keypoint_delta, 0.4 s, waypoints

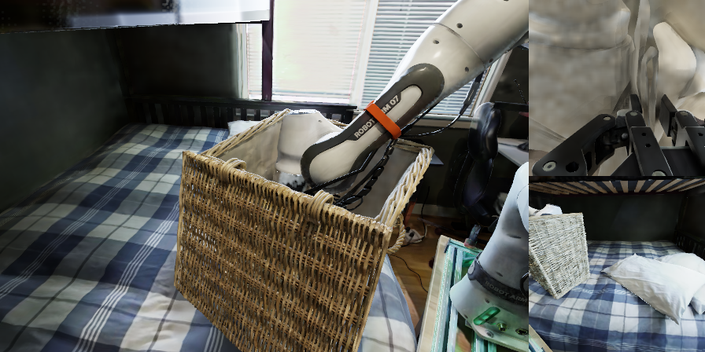R 47 514 491, -11 98 -15, -98 -13 -13, 18. Camera 736, 0 53 85, 100 -1 0

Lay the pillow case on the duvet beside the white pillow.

R499339503482498498517503503
